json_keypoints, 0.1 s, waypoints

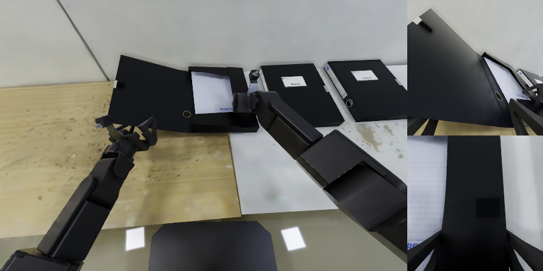R 672 -124 30, 60 17 -78, 9 -98 -15, 72. L 537 218 115, 95 -25 -16, -16 -89 43, 86. Base. Camera 216 29 575, 50 0 -86, -2 -100 -1
{"right": {"points": [600.2, -145.1, 123.3, 668.4, -78.9, 36.8, 676.5, -169.5, 22.8]}, "left": {"points": [422.4, 248.0, 134.5, 528.4, 170.8, 137.8, 545.3, 264.9, 92.1]}, "base": [0.0, 0.0, 0.000]}

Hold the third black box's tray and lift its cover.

{"right": {"points": [598.9, -129.5, 117.5, 667.5, -79.2, 24.3, 675.1, -156.4, 20.6]}, "left": {"points": [427.8, 222.7, 165.4, 535.1, 154.8, 161.4, 549.6, 230.6, 130.1]}, "base": [0.0, 0.0, -0.001]}
